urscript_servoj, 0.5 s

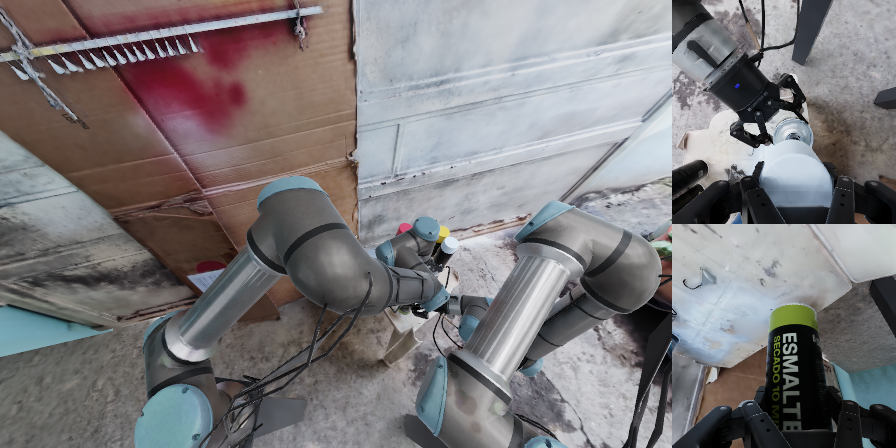R joints 55 -13 122 -170 -37 -120, 443 -193 161, 22 82 -52, -95 30 7, 67. L joints 34 -36 88 -141 -94 -83, 476 -185 290, -8 -1 -100, -47 88 3, 66. Camera 72 -10 1213, 56 12 -82, 11 -99 -7
servoj([0.9527, -0.2238, 2.1234, -2.9698, -0.6439, -2.0878]) # right
rq_move(60) # right
servoj([0.6011, -0.6210, 1.5408, -2.4594, -1.6442, -1.4527]) # left
rq_move(62) # left

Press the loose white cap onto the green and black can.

servoj([0.9520, -0.1903, 2.0948, -2.9747, -0.6448, -2.0882]) # right
rq_move(176) # right
servoj([0.5997, -0.5964, 1.5359, -2.4788, -1.6442, -1.4539]) # left
rq_move(180) # left
